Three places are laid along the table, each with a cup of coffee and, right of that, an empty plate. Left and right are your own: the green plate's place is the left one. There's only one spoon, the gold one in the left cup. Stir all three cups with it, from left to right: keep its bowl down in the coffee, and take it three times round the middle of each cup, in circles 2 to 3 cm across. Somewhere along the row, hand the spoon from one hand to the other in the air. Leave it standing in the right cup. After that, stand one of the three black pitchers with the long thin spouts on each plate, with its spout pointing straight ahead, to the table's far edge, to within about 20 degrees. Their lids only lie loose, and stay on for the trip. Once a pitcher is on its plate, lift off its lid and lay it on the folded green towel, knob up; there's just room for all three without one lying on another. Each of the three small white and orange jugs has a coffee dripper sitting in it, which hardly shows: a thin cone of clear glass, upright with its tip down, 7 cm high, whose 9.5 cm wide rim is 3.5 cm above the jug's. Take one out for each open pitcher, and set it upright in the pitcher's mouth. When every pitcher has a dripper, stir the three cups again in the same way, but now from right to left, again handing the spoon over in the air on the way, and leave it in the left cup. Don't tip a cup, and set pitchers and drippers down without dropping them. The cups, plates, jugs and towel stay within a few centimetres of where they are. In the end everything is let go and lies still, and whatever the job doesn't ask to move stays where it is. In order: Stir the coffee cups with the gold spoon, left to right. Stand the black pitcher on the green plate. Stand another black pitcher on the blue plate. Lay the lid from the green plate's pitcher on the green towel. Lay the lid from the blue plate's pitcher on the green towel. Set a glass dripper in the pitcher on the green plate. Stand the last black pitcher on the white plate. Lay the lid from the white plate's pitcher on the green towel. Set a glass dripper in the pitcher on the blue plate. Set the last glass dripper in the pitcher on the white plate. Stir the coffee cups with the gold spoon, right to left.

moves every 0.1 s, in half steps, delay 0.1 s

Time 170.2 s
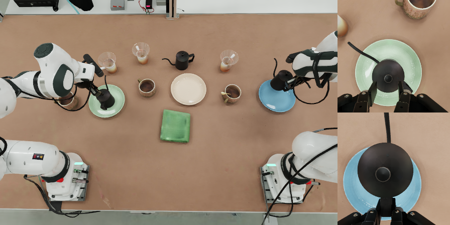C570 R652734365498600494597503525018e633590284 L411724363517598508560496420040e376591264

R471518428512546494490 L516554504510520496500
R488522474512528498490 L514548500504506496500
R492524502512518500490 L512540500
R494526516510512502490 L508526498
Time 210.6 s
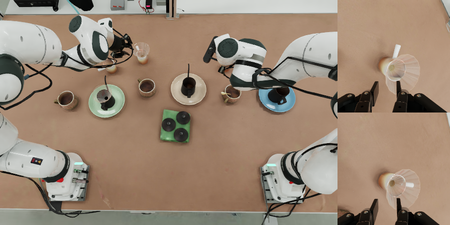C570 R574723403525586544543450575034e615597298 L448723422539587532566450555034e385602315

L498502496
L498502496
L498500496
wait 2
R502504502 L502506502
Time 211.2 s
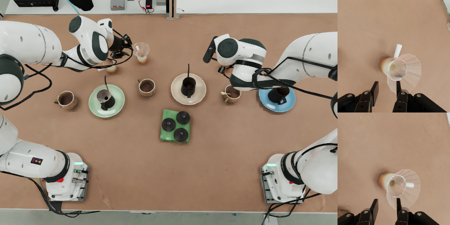C570 R574723403525586544543450575034e615597298 L447724421539587531567450555034e385602315

R504512504 L506514506
R508532514 L514534512
R512554524 L524554520
R514566530 L530568528
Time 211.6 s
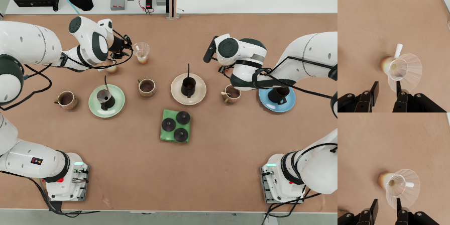C570 R575724403525587543544450575034e615597299 L448724421539587531567451556034e385602315

R517572536 L535576537
R511558534 L535564541
R504542532 L533550544
R498524526 L527532540
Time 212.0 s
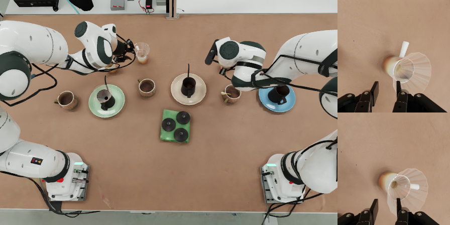C570 R578733405524587542543451576034e612600304 L449732421538588530567452556034e387605320

R496512522 L523520536506498500500
R496506518 L520514532506500500500
R498504516 L518512528
R498506512 L516512526
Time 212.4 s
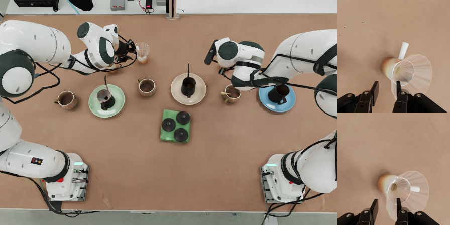C570 R578734407525587543543451576034e611601306 L451734422538587530567451556034e387607322

R498508508 L516514526
R498506504 L514514524
L510514518
L504510512
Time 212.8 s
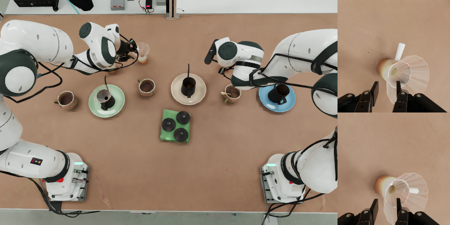C570 R578735408525587543544450575034e610602307 L452735424539587531567450556034e388608324

R498496498 L498504506
R500496498 L496496502
R502498498 L496494498
R502498498 L498494496
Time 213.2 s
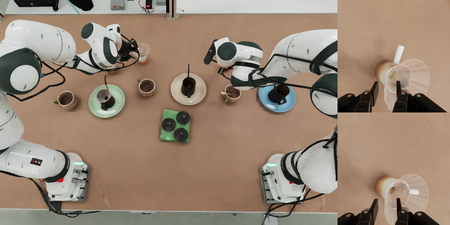C570 R577735409525586544543450575034e610602307 L453736426538587532567450555034e389610326

R502498498 L498494494
R502498498 L498494494
R502498496 L498494494
R502498496 L498494494
R502498496 L498494494
R502498496 L498496492
R502498496 L498498492
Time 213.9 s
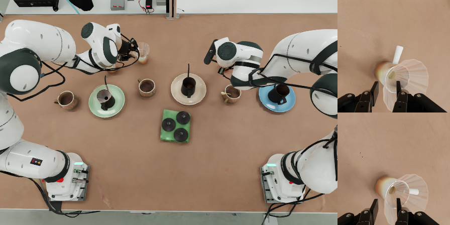C570 R577735409525586544544450575034e610602307 L453736426538586532567450555034e389610326

R502498496 L496500492
R502498496 L496502492
R502498496 L496502492
R502498498 L496502492
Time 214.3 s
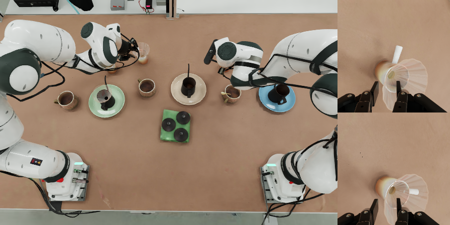C570 R577735409525586544544450575034e610602307 L453736426538587532567450555034e389610325

R502498496 L498500494
R502498496
R502498496
R502498496
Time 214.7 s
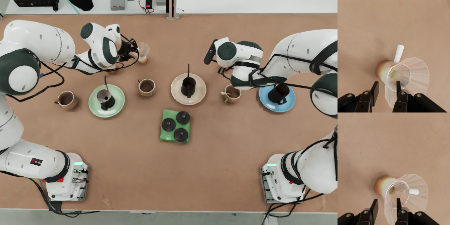C570 R577735409525586544544450575034e610602307 L453736425538587532567450555034e389609325

R502498496
R502498496
R502498498
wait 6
R500500500498500500466 L500500502500498500466
R500500500498500500466 L500500502500498500466
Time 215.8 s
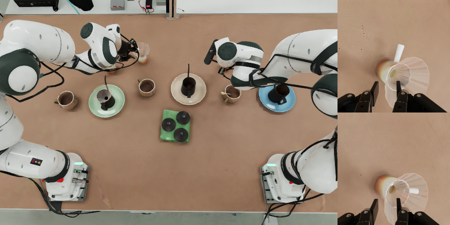C570 R577735408525586544544450575033e610602306 L453736425538587532567450555033e389609325

R500500500498500500469 L500500502500498500467
R498500500498500500486 L500500502500500500483
R498500500498498500493 L500502500500500500495
R498500500498498500493 L500504500500500500495
